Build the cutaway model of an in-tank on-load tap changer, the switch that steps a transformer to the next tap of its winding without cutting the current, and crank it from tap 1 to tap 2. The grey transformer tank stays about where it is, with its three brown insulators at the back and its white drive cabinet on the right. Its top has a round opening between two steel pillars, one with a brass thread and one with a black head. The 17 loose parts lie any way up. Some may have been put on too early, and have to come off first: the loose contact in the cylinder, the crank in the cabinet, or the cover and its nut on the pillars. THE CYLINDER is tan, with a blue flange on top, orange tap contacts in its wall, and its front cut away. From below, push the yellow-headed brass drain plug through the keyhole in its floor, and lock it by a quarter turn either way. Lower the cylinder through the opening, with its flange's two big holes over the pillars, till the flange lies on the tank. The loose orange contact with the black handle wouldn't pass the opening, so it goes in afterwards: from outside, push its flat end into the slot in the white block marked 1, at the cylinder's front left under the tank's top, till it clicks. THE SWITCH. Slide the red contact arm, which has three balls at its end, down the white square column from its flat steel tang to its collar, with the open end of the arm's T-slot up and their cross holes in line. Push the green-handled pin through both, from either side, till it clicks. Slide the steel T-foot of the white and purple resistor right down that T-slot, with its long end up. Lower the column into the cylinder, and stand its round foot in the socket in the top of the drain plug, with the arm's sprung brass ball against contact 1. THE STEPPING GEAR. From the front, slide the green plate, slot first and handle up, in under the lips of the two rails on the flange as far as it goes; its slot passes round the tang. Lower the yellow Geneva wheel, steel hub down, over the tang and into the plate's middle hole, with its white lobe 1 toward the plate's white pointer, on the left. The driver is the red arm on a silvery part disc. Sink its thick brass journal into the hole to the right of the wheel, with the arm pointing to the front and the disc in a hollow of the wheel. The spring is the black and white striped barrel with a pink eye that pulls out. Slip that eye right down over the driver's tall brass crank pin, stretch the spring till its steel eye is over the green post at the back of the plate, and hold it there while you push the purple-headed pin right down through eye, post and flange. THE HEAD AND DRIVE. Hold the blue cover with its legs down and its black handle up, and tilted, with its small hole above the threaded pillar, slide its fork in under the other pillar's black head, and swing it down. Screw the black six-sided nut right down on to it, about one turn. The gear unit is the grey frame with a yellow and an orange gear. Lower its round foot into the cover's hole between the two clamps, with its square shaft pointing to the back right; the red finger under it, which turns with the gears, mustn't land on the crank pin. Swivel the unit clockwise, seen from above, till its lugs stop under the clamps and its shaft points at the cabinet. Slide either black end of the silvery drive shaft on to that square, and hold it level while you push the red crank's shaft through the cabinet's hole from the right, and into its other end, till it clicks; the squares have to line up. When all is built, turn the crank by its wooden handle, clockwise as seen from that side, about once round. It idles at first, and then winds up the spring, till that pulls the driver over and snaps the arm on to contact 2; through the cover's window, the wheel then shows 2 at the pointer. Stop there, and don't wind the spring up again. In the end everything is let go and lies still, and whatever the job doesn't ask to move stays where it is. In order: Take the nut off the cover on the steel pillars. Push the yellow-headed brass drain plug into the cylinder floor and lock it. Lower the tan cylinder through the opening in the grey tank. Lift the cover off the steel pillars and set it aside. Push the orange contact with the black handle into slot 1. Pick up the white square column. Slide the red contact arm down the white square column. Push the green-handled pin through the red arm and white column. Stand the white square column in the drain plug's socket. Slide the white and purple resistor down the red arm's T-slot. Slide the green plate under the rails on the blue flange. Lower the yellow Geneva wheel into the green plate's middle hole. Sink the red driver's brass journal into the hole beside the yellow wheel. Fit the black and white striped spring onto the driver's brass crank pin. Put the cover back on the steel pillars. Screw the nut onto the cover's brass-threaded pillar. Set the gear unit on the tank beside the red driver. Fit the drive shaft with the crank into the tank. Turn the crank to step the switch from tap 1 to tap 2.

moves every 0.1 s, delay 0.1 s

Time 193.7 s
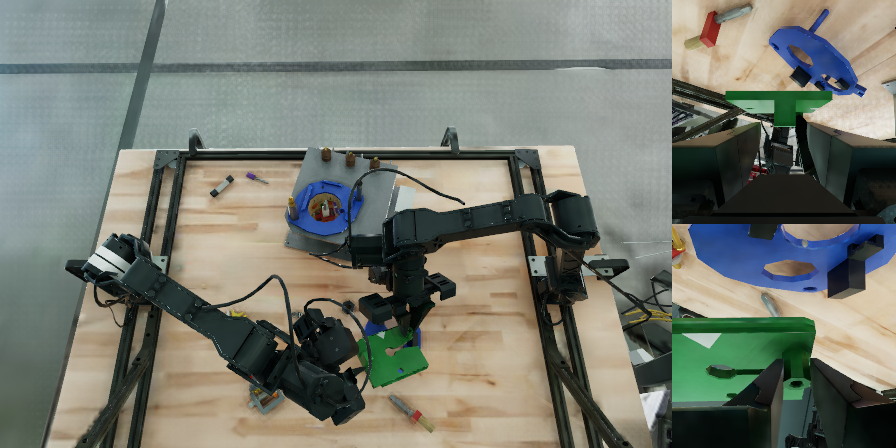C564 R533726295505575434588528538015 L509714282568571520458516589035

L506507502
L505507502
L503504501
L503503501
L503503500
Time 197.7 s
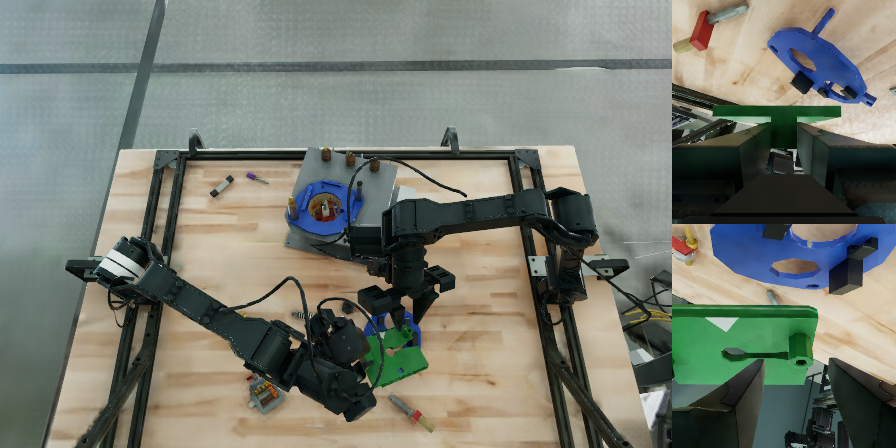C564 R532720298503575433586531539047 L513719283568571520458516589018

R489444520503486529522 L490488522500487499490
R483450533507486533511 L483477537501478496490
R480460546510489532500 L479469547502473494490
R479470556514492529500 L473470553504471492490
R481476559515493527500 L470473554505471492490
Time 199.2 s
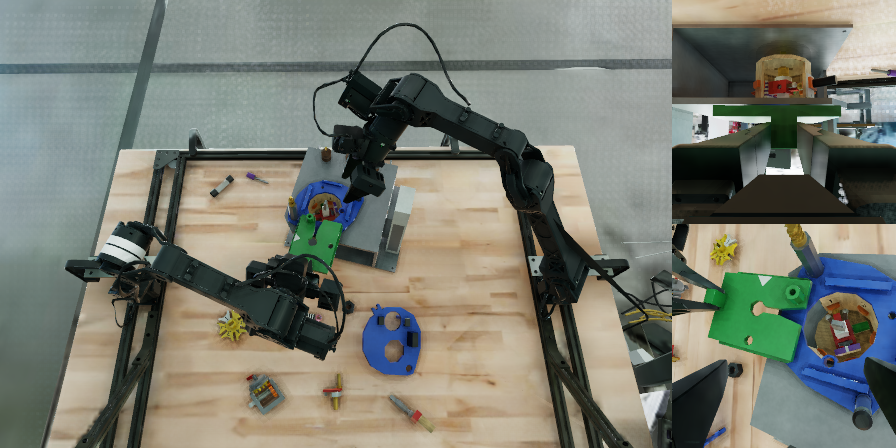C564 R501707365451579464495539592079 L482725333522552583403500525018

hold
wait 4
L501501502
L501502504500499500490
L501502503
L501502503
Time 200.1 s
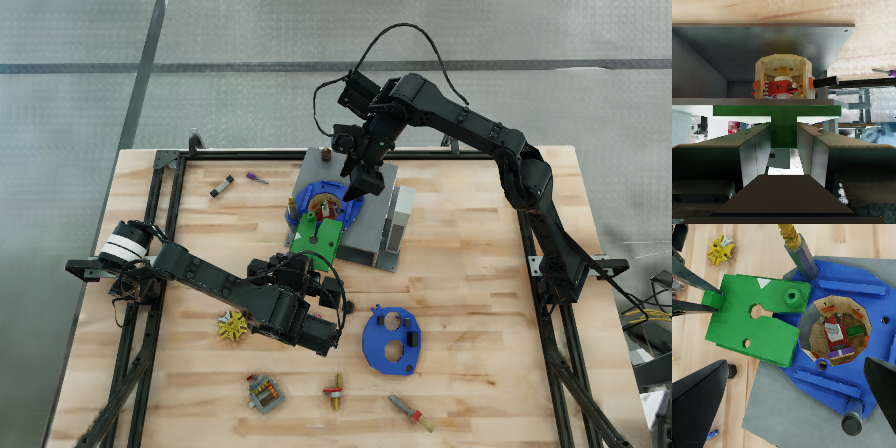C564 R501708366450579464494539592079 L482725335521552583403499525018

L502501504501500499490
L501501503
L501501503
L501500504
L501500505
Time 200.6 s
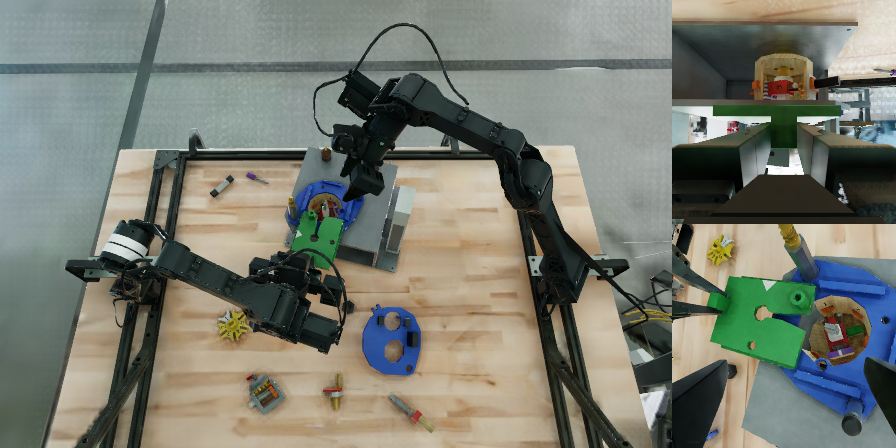C564 R501708366450579464494539592079 L483726336521551583403500525018

L501500503
L501500503
L501500505
L501500506501499500490
L501500503
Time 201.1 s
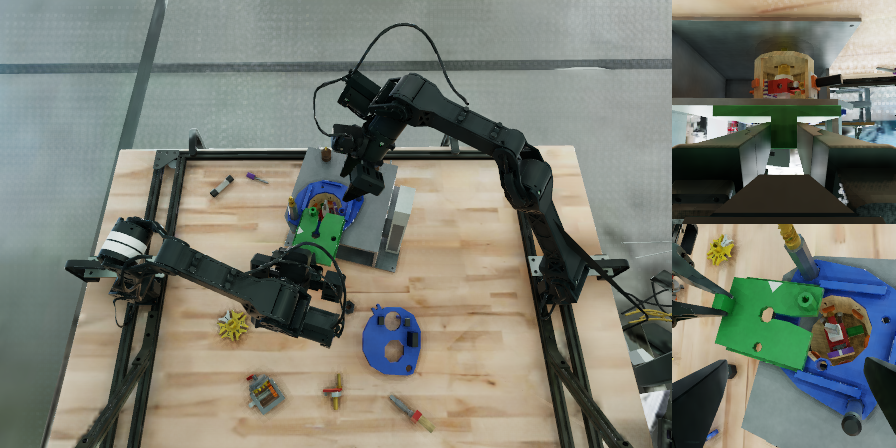C564 R501708366450579464494539592079 L483726338521551583403500525018

L501500503
L501500504
L501500506
L500500504
L500500504
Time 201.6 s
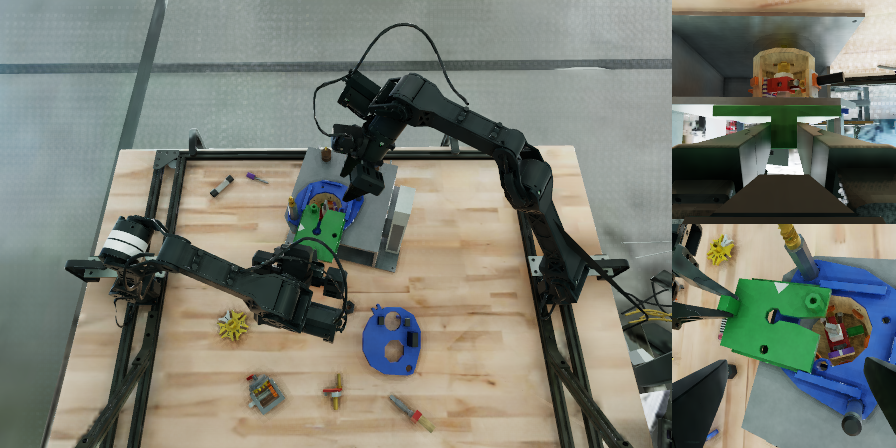C564 R501708366450579464494539592079 L484726340521550584403500524018

L501500504
L501500506
L500500504
L500500504
L501501504
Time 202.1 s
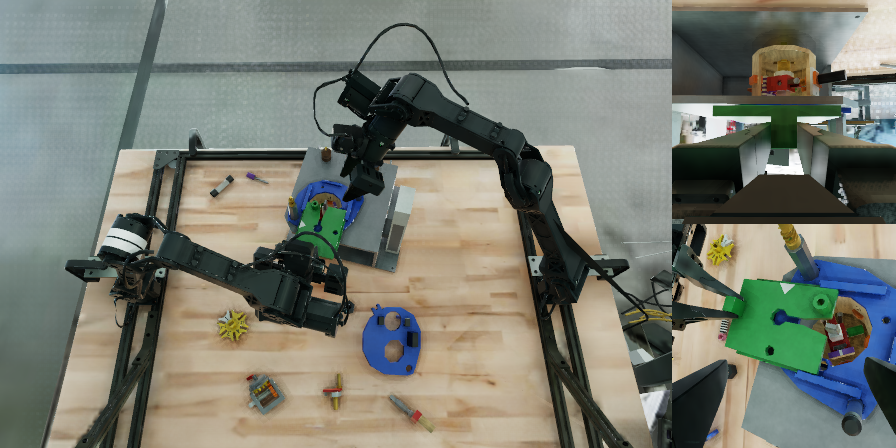C564 R501708366450579464494539592079 L484726342521550584403500524018

L501500505501500500490
L501500504
L501500504
L501500505
L501500505
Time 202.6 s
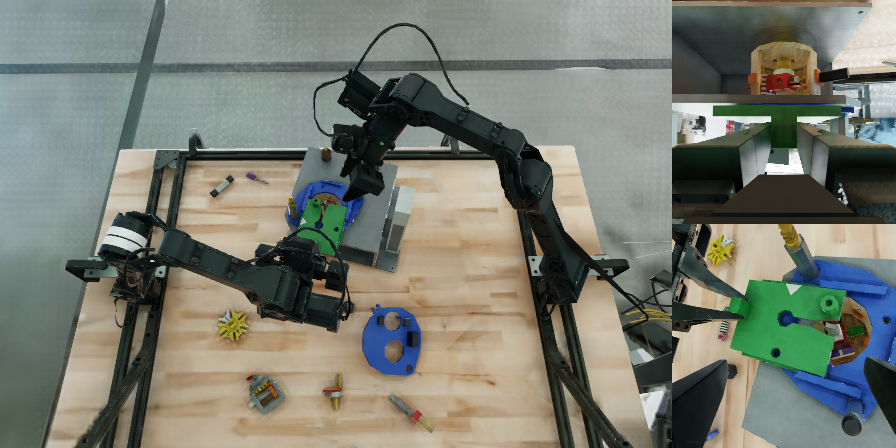C564 R501708366450579464494539592079 L485726344521550584403500524018

L500500504
L500500503
L501499504
L501500505
L501500504
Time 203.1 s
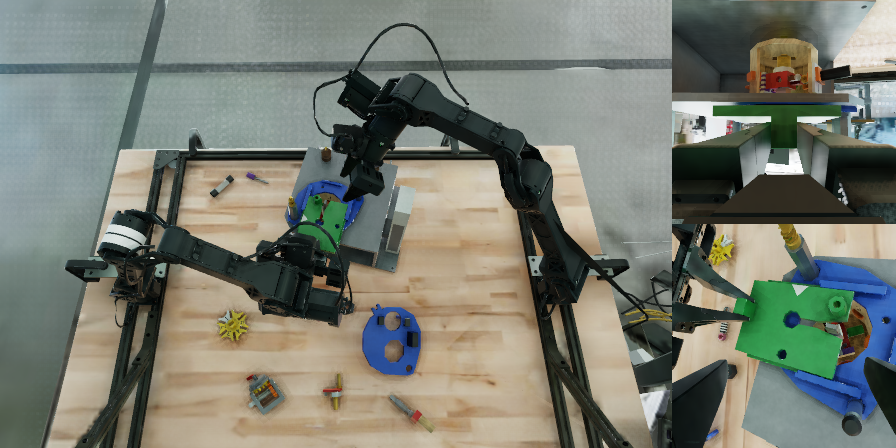C564 R501708366450579464494539592079 L485726346521550584403500524018

L501500504
L501500504
L501500505
L501500504
L501500505
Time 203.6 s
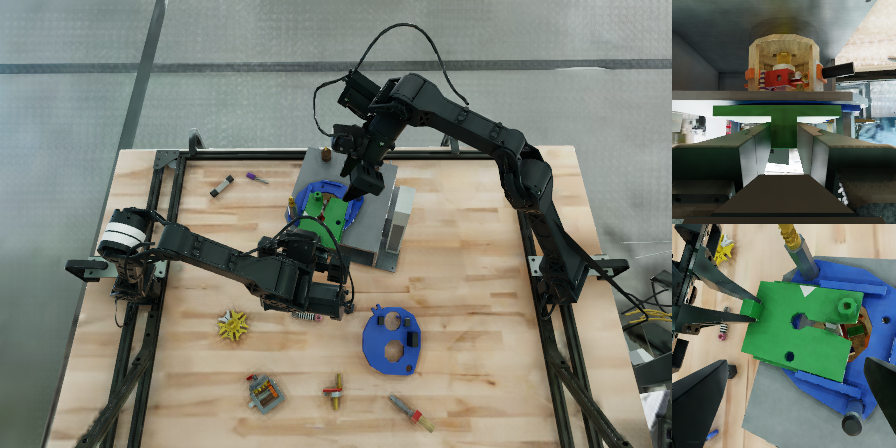C564 R501708366450579464494539592079 L486727348521550584403500524018

L501499505
L501500505
L500500504
L501500504
L501499504
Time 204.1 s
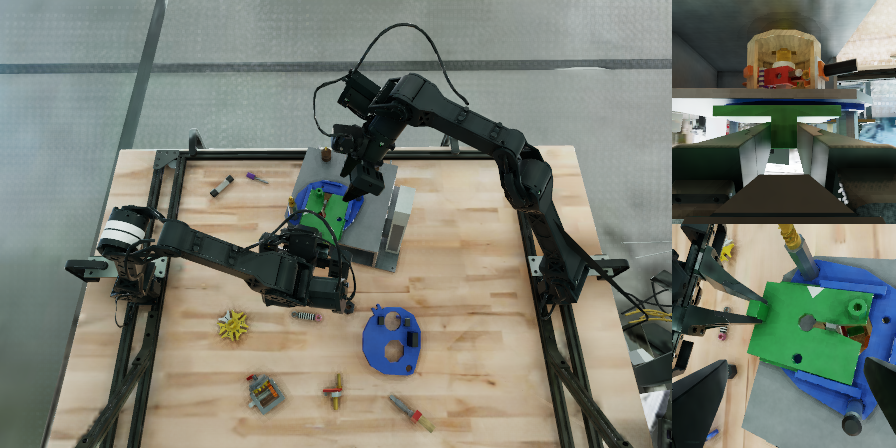C564 R501708366450579464494539592079 L486726350521550584403500525018

L501500506
L501500504
L501500504
L501500504
L501500505
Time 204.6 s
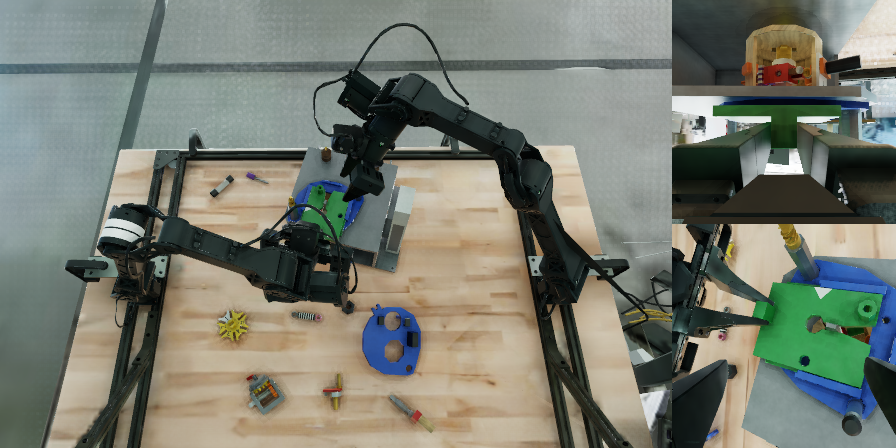C564 R501708366450579464494539592079 L487726352521550584403500524018

L501500504
L501500504
L501500505
L501500505
L501500505
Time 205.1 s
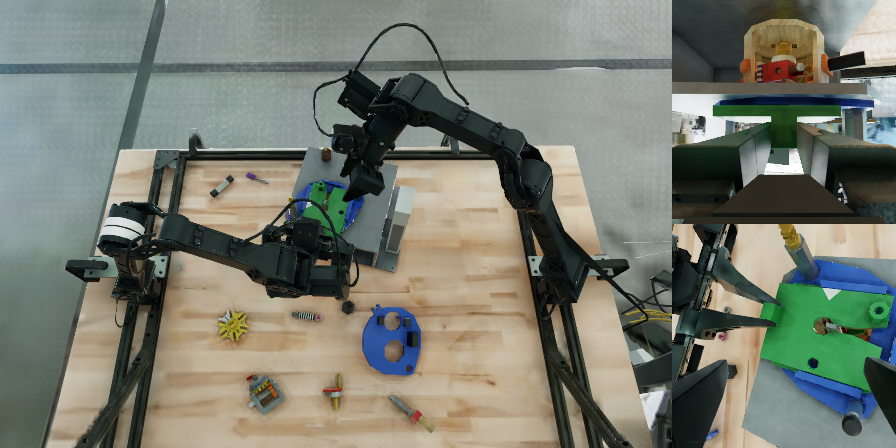C564 R501708366450579464494539592079 L488726354521550584403500524018

L501500504
L501500504
L501499504
L501499504
L501500502
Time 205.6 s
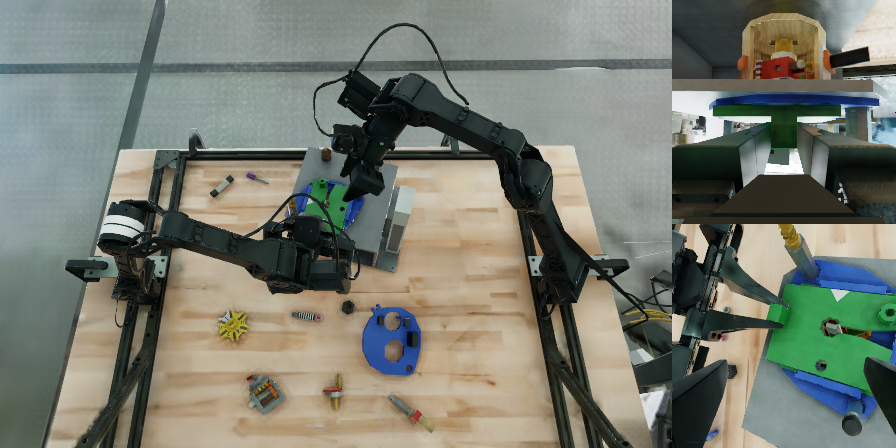C564 R501708366450579464494539592079 L488726356521550584403499525018

L500500500
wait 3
L501500500500500500514
L500500501500500500511
L500500501500500500509
hold
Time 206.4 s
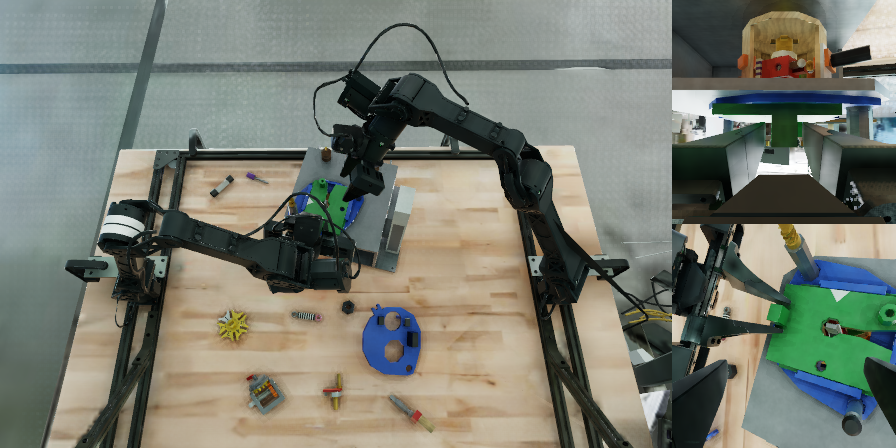C564 R501708366450579464494539592079 L488726356521550584403500525027

hold
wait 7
L499497494
L498493489
L492492481499503501508
L487493477498506503508
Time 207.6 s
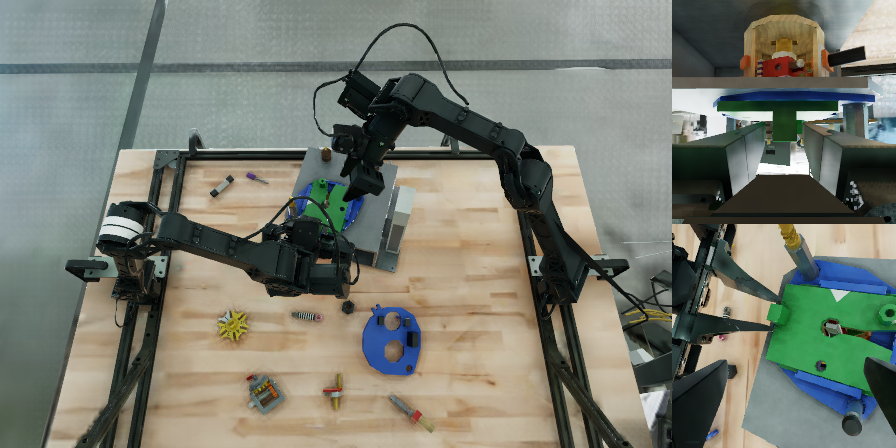C564 R501708366450579464494539592079 L487725353522550584403499525029

L476503471494515508505
L467511467490524513500
L461517464488529517500
L458518462488531518500
R489499494504496505500 L456518461488532517500
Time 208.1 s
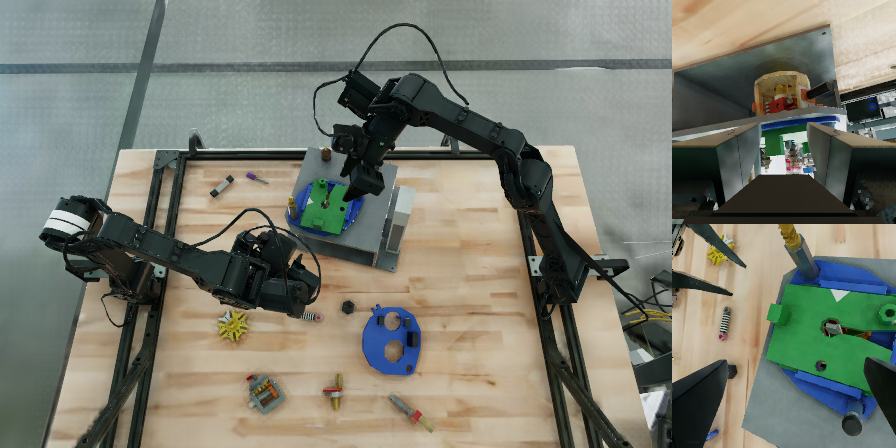C564 R501708366450579464494539592079 L473728338537567565419488558034

R480498489508492509500 L457518462487531517500
R464493477514485517500 L457518462488531517500
R455489469519482523500 L456518462487531517500
R452486461521480526500 L455519461487532518500
R454485459520481526500 L455518462488532518500
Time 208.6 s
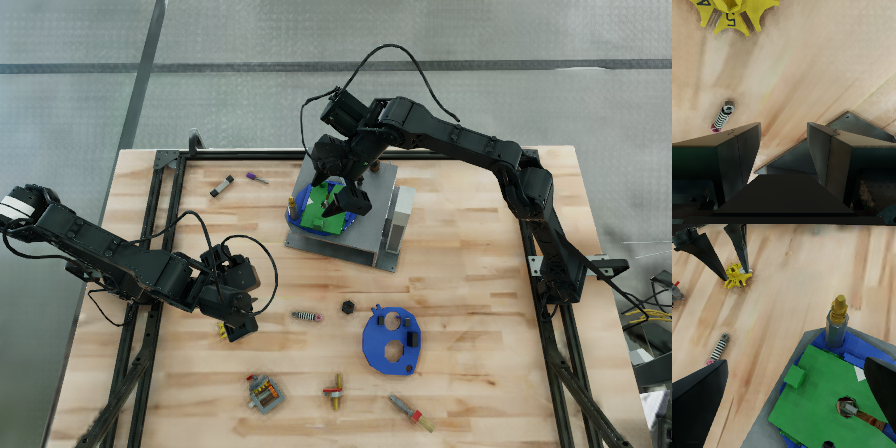C564 R486705355438571467467514593079 L451737318539589525465489593034

R458490457521480525500 L464514469490525514500
R460497456523481524500 L473510478493519510500
R465515458526481521500 L487505489496509505500
R468530461527481518500 L496502496499503502500
R476549469528482514500
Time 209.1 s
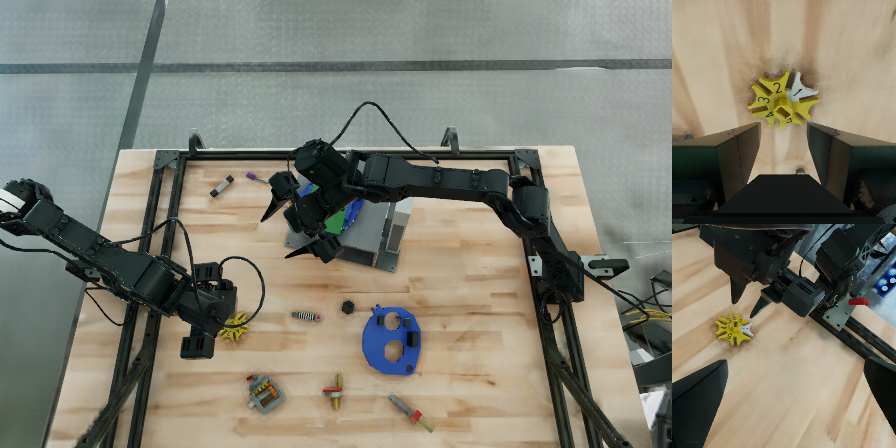C564 R466706334423555466441462571079 L438742306526597501499499600034

R481559473529484511500
R488551480523488507500
R493537484517491505500
R497517492509495503500
R499505497503498501500
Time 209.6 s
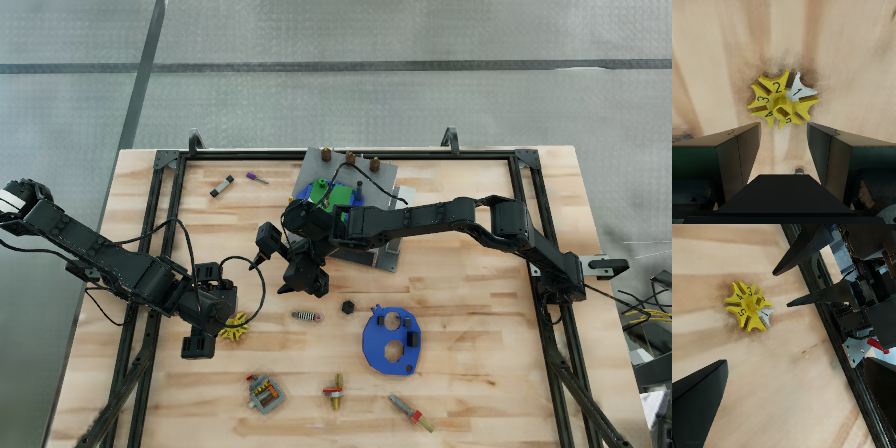C564 R460729323423555468436432535079 L438742306526597501499499600034

hold
hold
hold
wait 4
L501509500
L503516500
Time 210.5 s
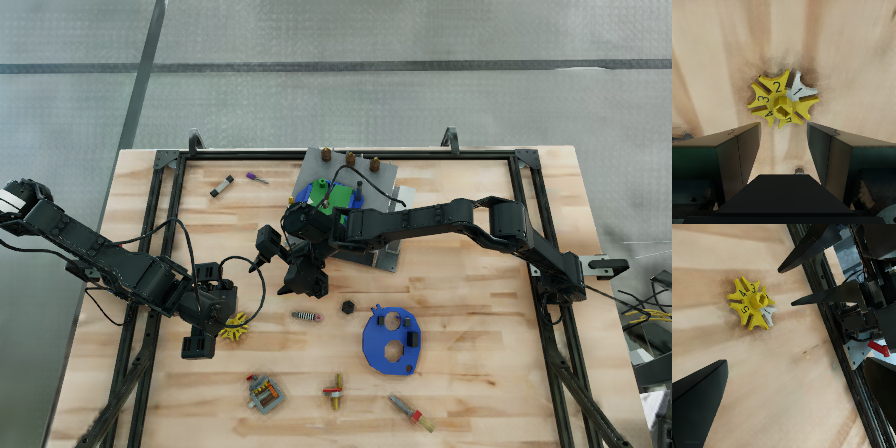C564 R460730323423555468436431534079 L438742306526597501499499600034

L504516500
L503513500
L502511500
L502509500
L502505500
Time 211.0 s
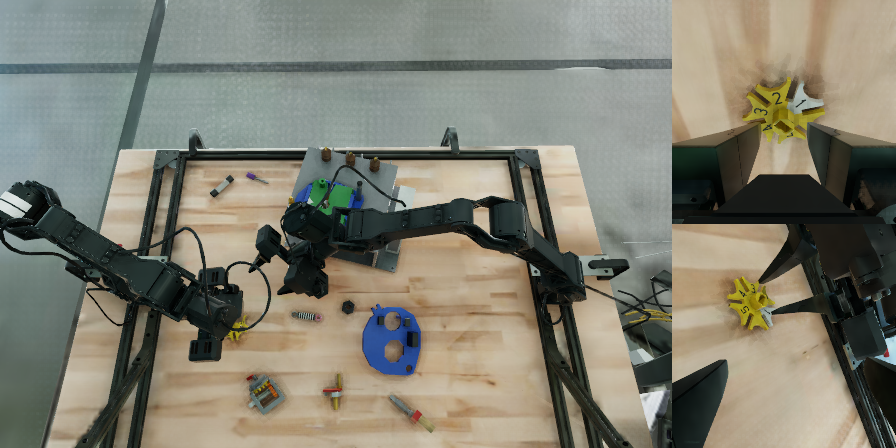C564 R460730323423555468436431534079 L440749306526597501498499600034

L501505500
L501505500
L501506500
L501505500
L501504500
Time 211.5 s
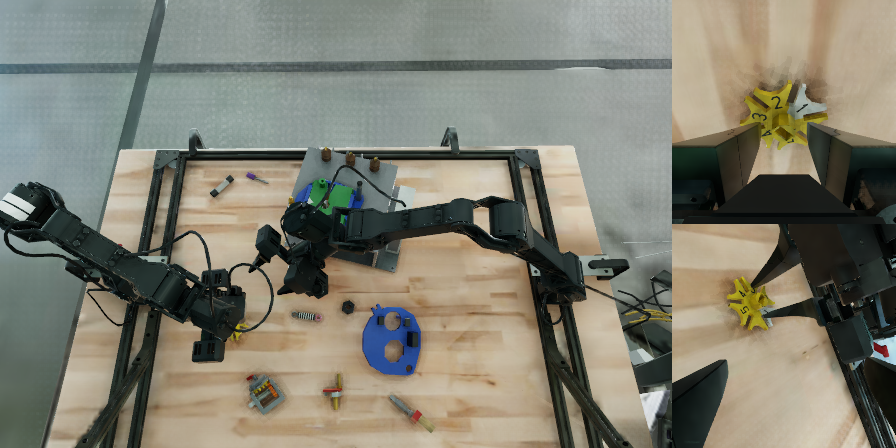C564 R460729323423555468436431534079 L440751306526597501498499600034

L500503500
L501503500
L500502500
hold
L499501500499500500466
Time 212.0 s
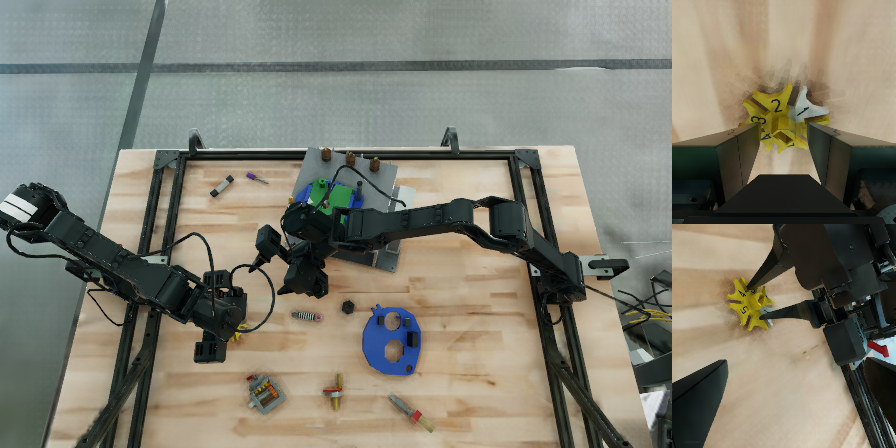C564 R460729323423555468436431534079 L441752306526597501498499600034

L499501500500500501466
L500500500500500501478
L500500501500500500484
L500500500500500500484
L500500500500500500484
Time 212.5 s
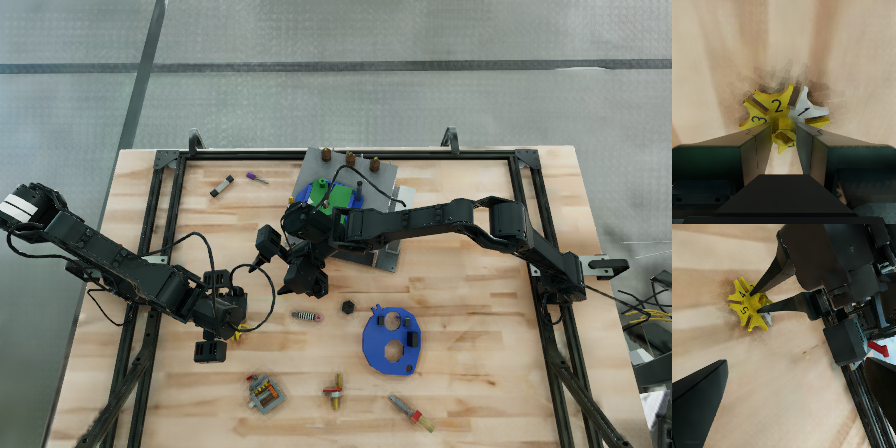C564 R460729323423555468436431534079 L441752306526597501498499600017

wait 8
R499491510500501502500
R498483520500502503500
R499469535500504505500
R500458543500505506500
R504454547500506507500 L500494500
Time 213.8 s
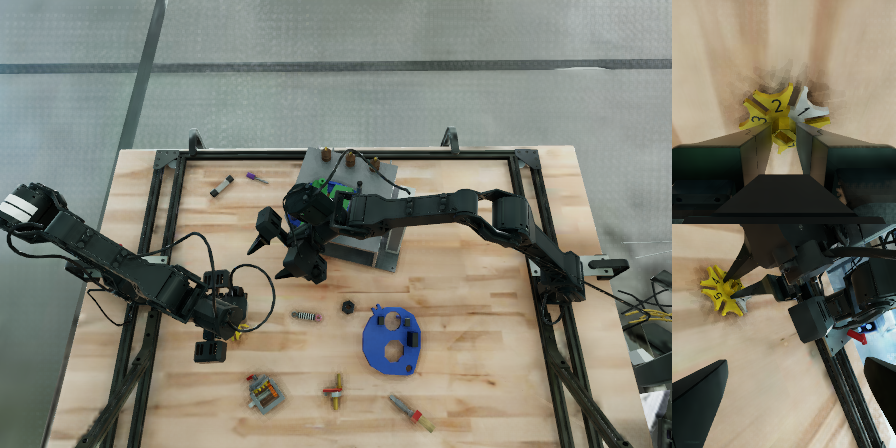C564 R459721332419552471441428537079 L441752306525597501498499600017

R506454547500506507500 L500488500
R509456545501505506500 L504476500
R511455545501505506500 L508467500499499499490
R518460548501505504500 L528462505498495496490
R523467550501504502500 L546462509497490494490
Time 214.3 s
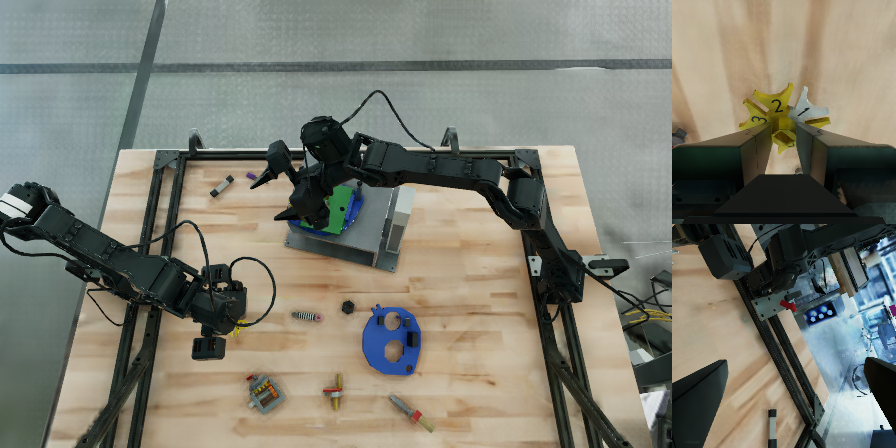C564 R462699356412542480453422542079 L443742306526597501497500600017

R532483550499502498500 L555461515497489493490
R538497549498500495500 L554462519497490493490
R543515541496498491500 L552464526498490493490
R545526534494497489500 L551465529498490493490
R546537522490494488500 L547467536499490494490
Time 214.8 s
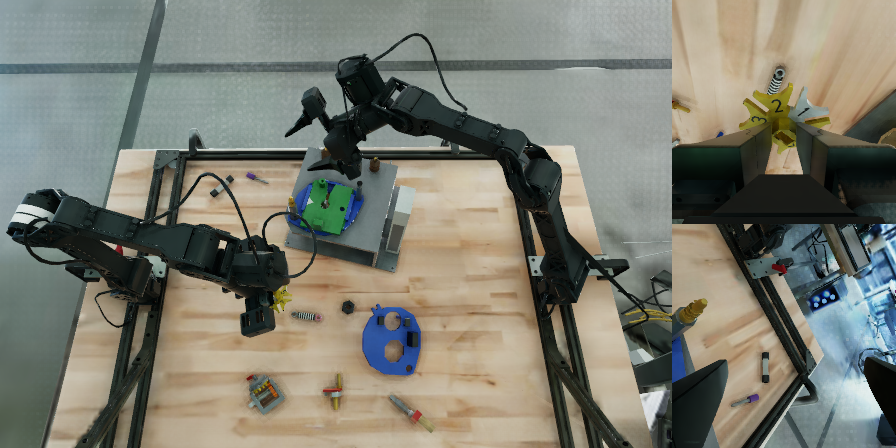C564 R479695380415548479448428546079 L469724316537593502479506598017

R546543516487493487500 L544469541500490495490
R548542510483493489500 L540472547500490496490
R551539507481494490500 L538475551500490496490
R543527503483496494500 L531483557501490499490
R534517502486498496500 L525489561502490501490
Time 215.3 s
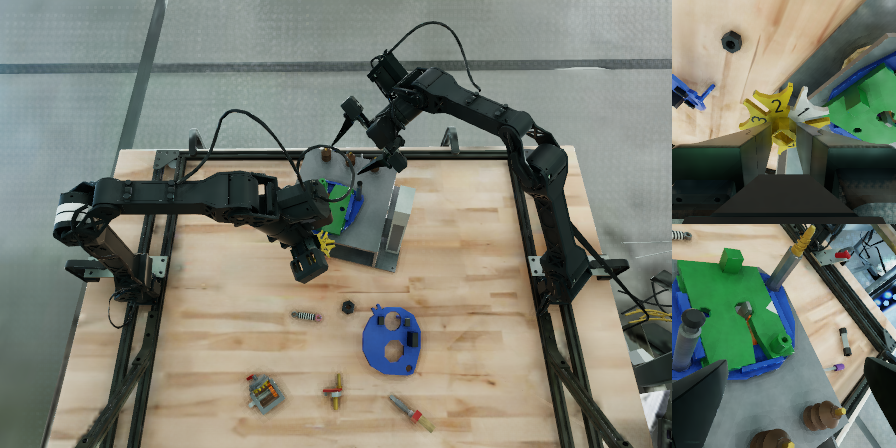C564 R504713387427554457432452556079 L490711339542590509463509592017

R517507500492499499500 L510507561501492508490
R506502500497500499500 L499522561500494514490
L494524547499496514490
L493519534498497511490
L496510515499499506490
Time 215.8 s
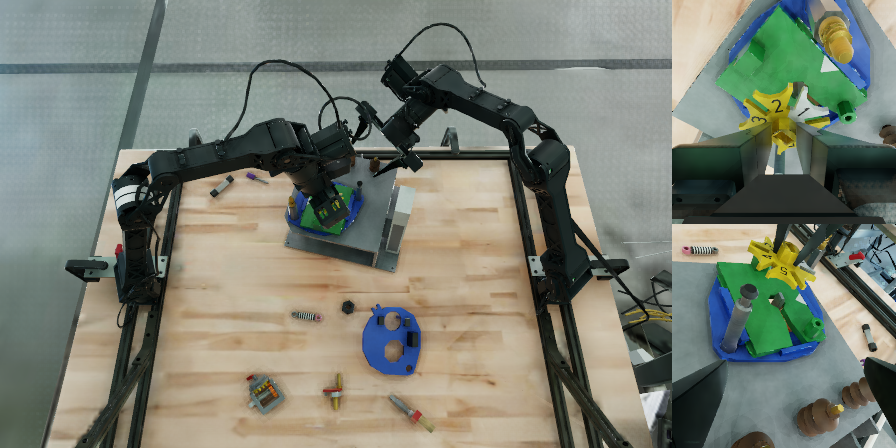C564 R510716387429551451430459559079 L492717366525596513451501587017

L499504505
hold
hold
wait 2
L500502500500499499490
L500503500
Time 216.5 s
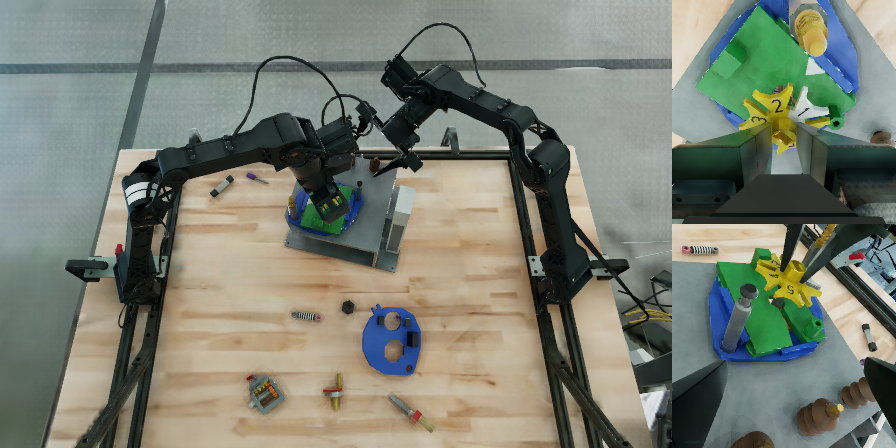C564 R510716387429551451430459559079 L492719368522597512451500587017

L499505501499498500490
L500503500
L500503500
L500505500
L500504500
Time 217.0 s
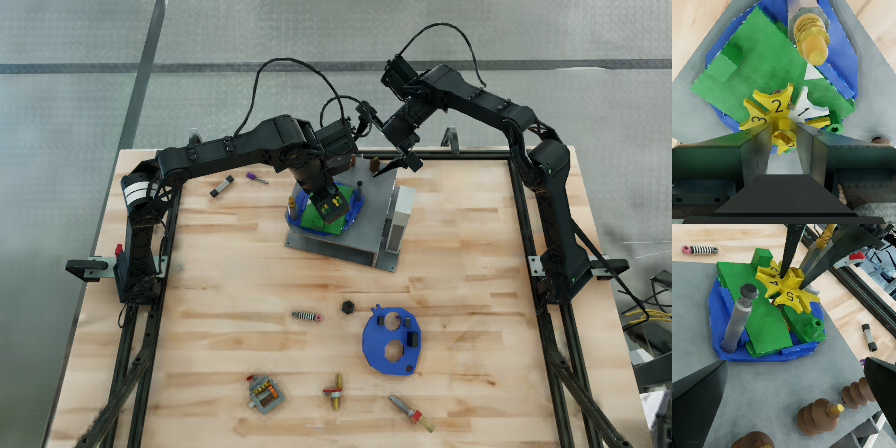C564 R510716387429551451430459559079 L491720369522597512449501586017

L500505500
L500504500
L500503500
L499503499
L499504498500499500490
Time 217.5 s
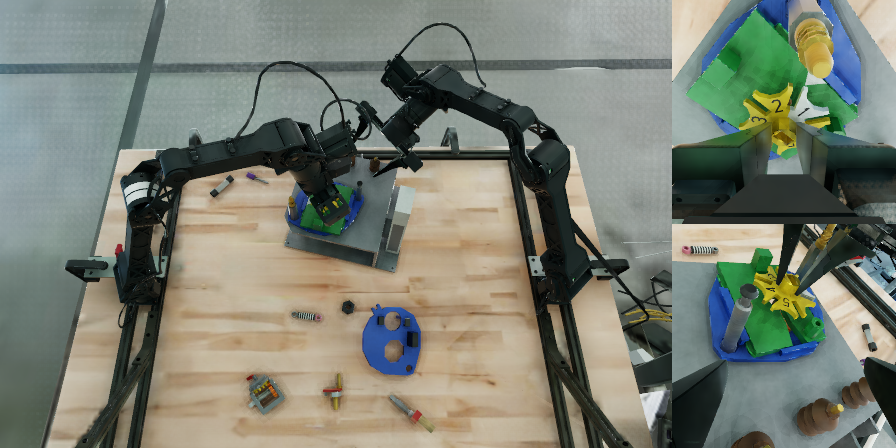C564 R510716387429551451430459559079 L491722369522597512449501586017

L499505497500498500490
L499505499
L500505500
L500505500
L500503499
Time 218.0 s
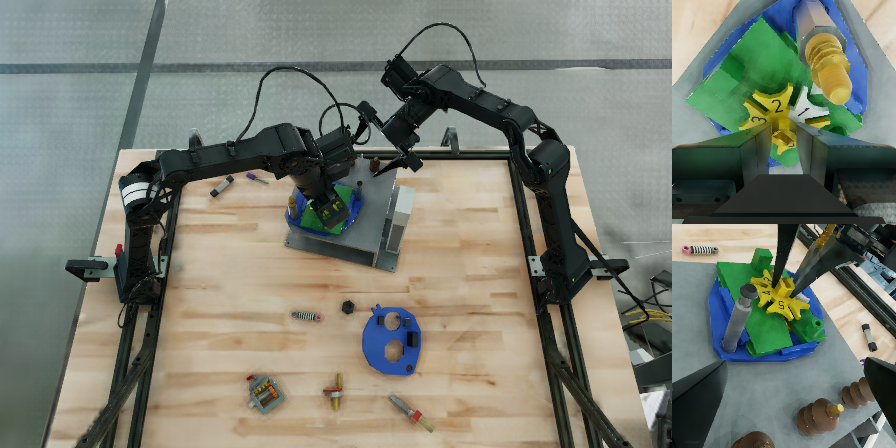C564 R510716387429551451430459559079 L491725368522597512447501585017

L500504499
L500503500
L500505500
L500503500
hold
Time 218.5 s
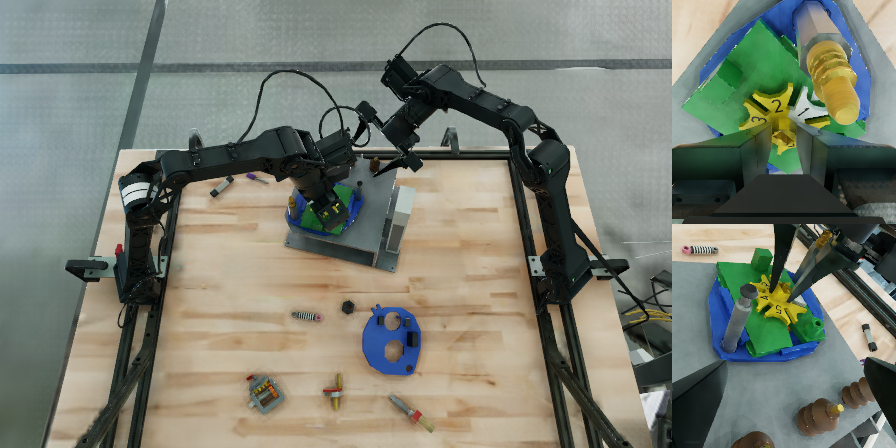C564 R510716387429551451430459559079 L491726368522597512447501585017

hold
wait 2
L500501501500500500514
L500501500500500500511
L500501500500500500509
hold
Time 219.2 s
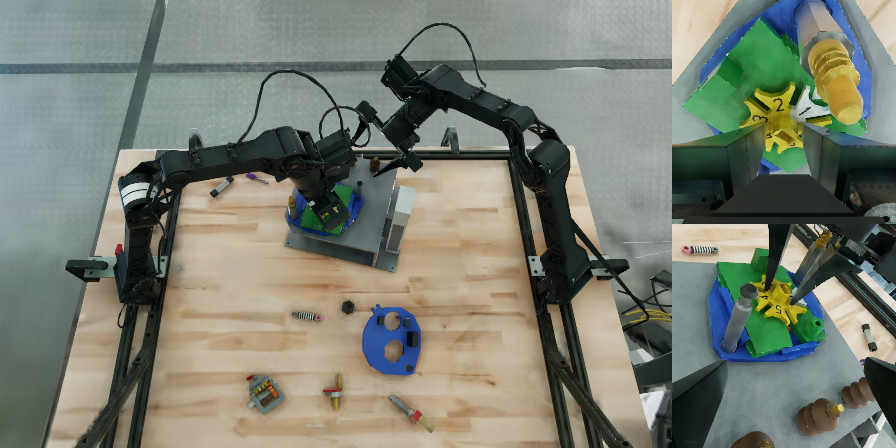C564 R510716387429551451430459559079 L491726368523597513447501585027

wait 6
L498494499
L497488498
L492481504500498500500
L488477508500496499500
L475486529499490499500
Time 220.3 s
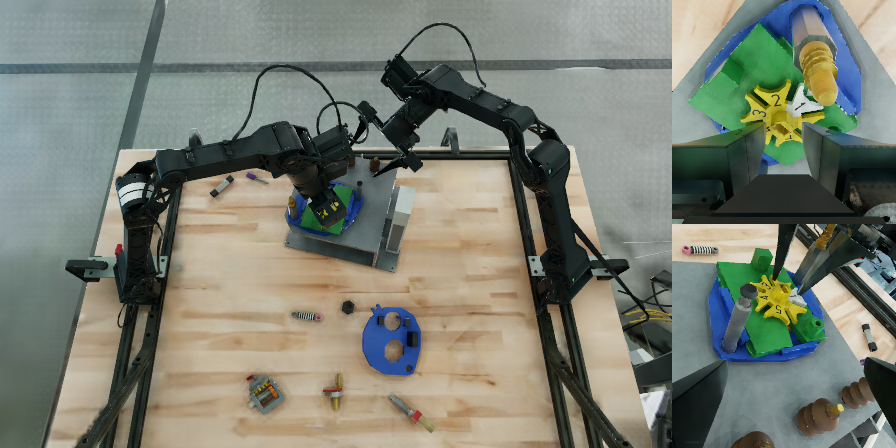C564 R510716387429551451430459559079 L489722368522597512446501584027

L464495547499484499500
L458500557500481499500
L458499556500481499500
R493490494499501500460 L458500556500482500500
R486478488498501500460 L458500557499482500500
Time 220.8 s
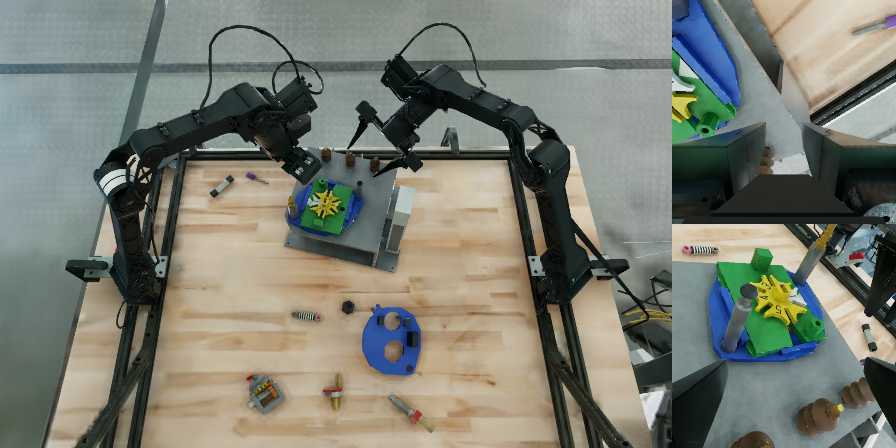C564 R510715387429551451430460559073 L470720392518597517425502566027

R479461478497502500460 L467500544500485500500
R475449470497503500474 L475499533500489499500
R472452460492505496486 L488499517500495500500
R472460454488507492500 L497499506
R472482448482511483500 L502499499
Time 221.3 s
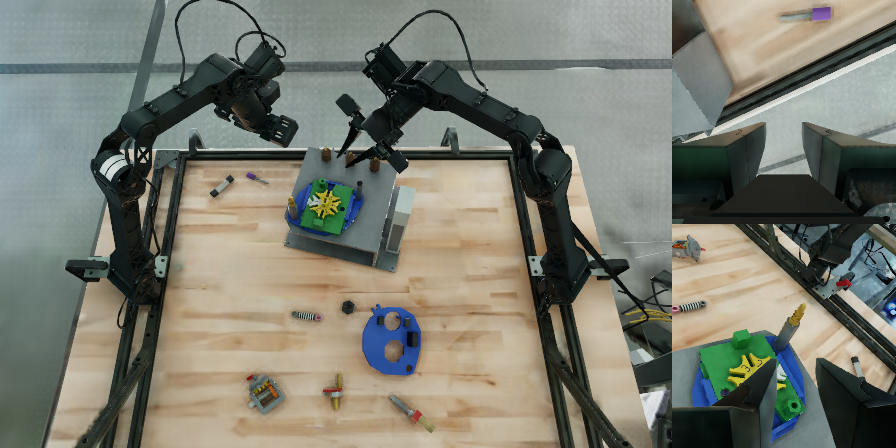C564 R498696373428550451433468566022 L457720409514597520413502550027

R473497445479514477500
R476511444478517474500
R479516445479518473500
R482523447481520472500
R485526448483521472500
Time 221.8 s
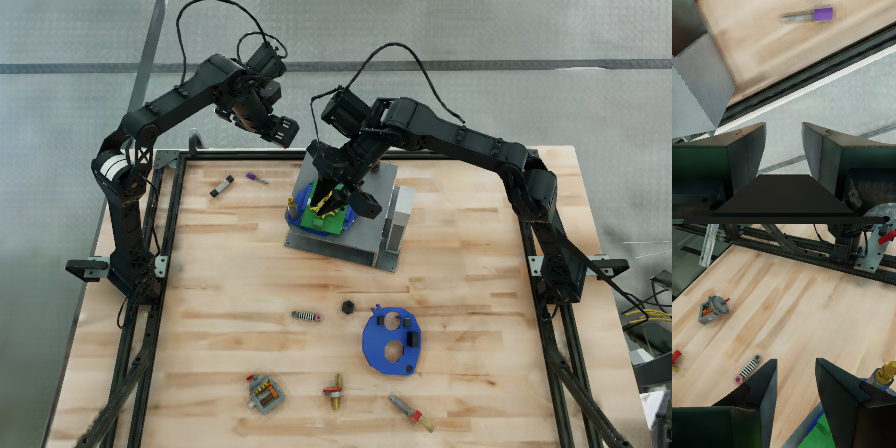C564 R487698345439563451451519585022 L457720409514597520414502550027

R488528447485522473500
R491528446486523473500
R495531448489525473500
R498533447490526474500
R501535447492529475500
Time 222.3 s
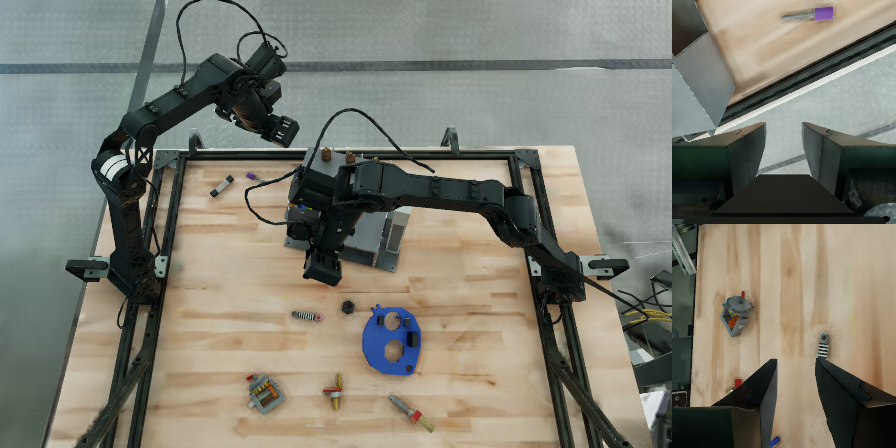C564 R483713318455579458505549587022 L457720409514597520414502550027

R504535446494530476500
R507534446497532478500
R510534446498533480500
R514534446500534483500
R517533447501535486500
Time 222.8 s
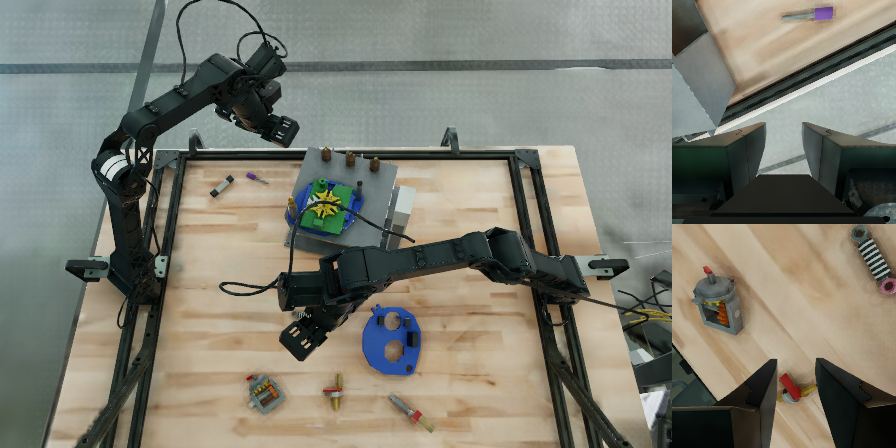C564 R488730291471592476565538566022 L457720409514597520414502550027

R521532447503537490500
R523531448504538492500
R520524460503531496500
R516517471503523499500
R506507489502512500500
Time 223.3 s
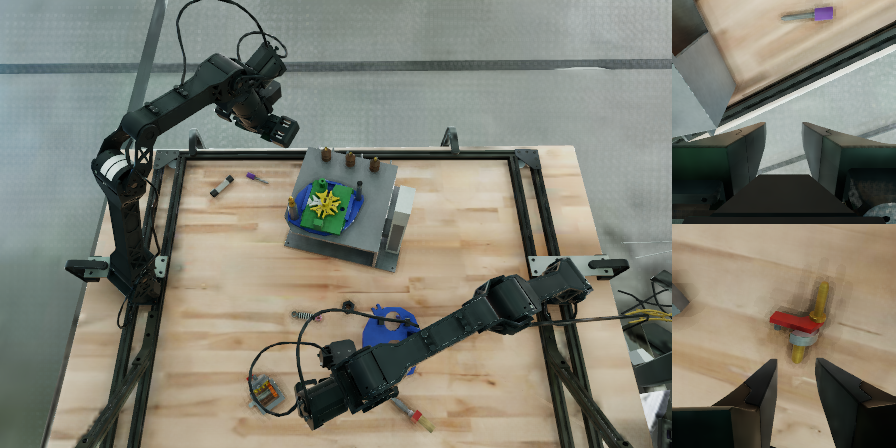C564 R498744268477597499595523520022 L457720409514597520414502550027

R502502497501504500500
hold
hold
hold
hold
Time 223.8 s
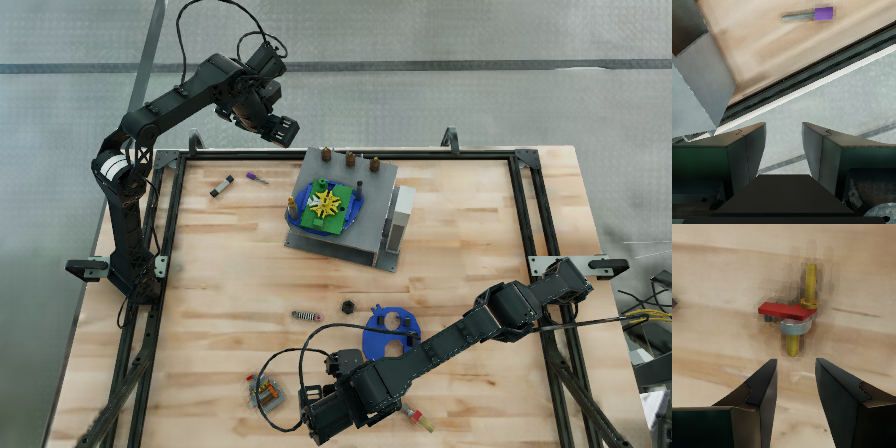C564 R500746266476597503596523514022 L457720409514597520414502550027

hold
R497508500
R496515500
R497517500499500500500
R497514500
R497511500
R497508500
